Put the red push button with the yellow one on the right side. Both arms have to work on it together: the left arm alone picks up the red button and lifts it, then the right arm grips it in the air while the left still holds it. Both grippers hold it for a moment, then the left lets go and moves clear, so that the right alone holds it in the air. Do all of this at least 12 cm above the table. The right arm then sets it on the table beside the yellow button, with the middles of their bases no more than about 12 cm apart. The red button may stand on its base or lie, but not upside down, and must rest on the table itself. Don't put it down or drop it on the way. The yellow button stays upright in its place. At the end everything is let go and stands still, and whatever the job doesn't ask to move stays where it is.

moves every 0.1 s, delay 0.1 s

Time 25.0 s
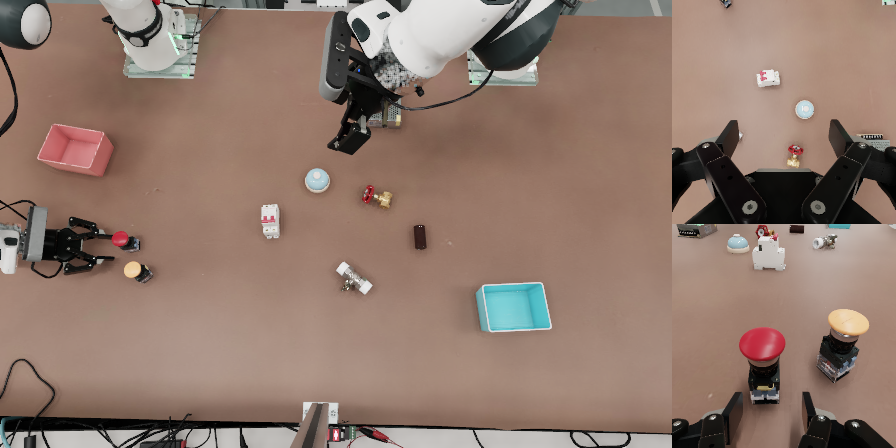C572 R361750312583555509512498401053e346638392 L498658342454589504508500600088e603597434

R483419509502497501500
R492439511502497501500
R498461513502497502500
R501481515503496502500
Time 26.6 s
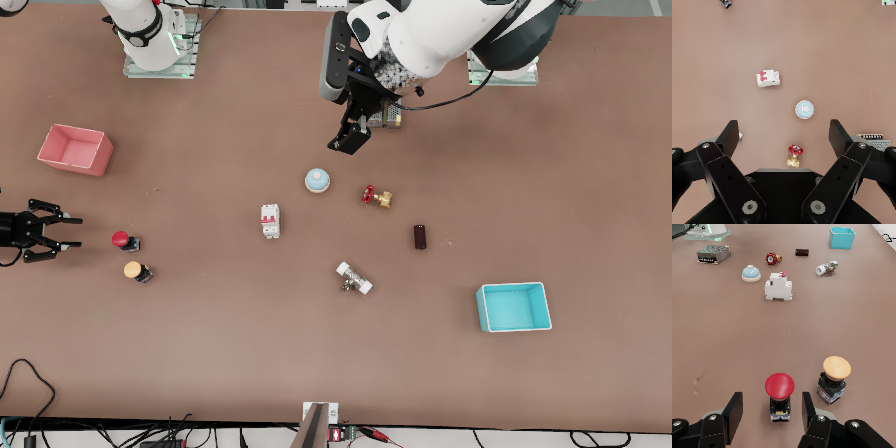C572 R356727314582556512514500401053e344627399 L498658342454589504508500600088e603597434

R499502497
R499502497
R499502497
R499502497
R499502497
R499502498
R499502498
R500502498
R500501498
R500501498
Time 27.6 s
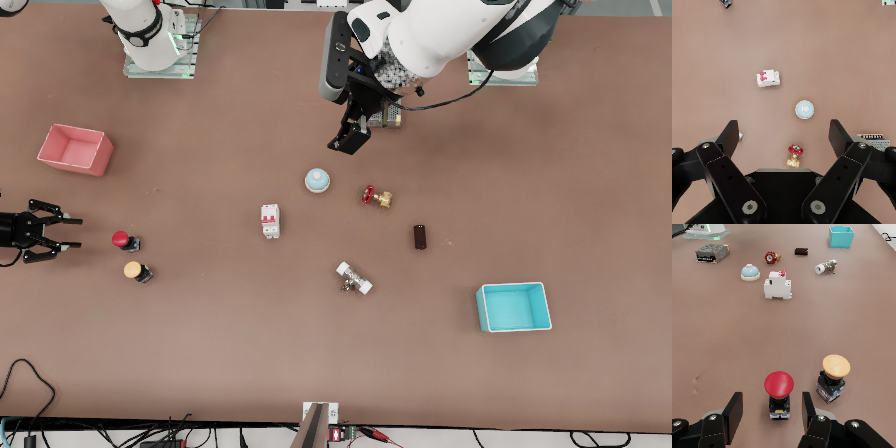C572 R356727314582556511514500401053e344628399 L498658342454588504508500600088e603597434

hold
hold
hold
hold
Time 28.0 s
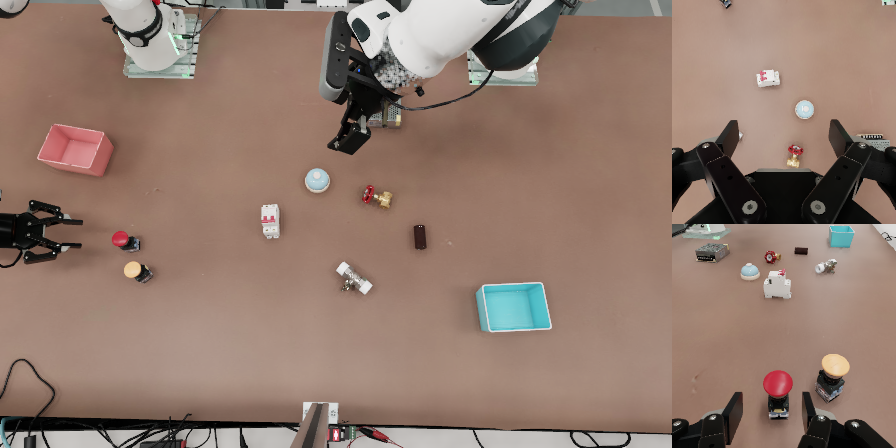C572 R356727314582556512514500401053e344628399 L498658342454588504508500600088e603597434

hold
hold
hold
hold
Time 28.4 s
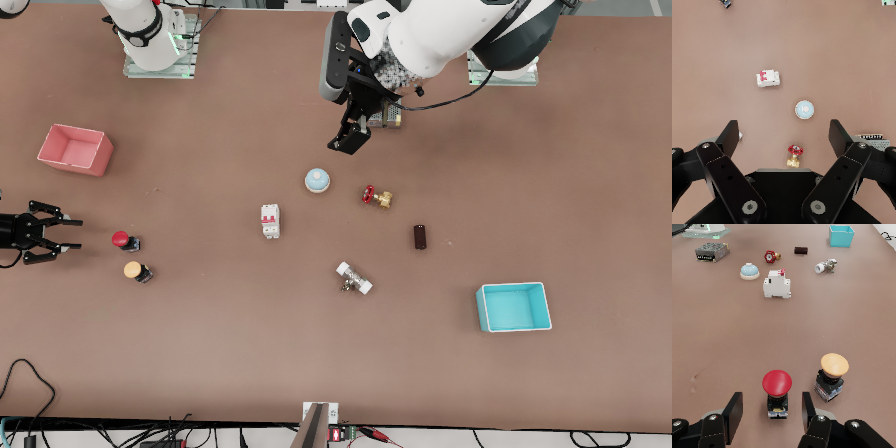C572 R355727314582556511514500401053e344628398 L498658342454588504508500600088e603597434

done
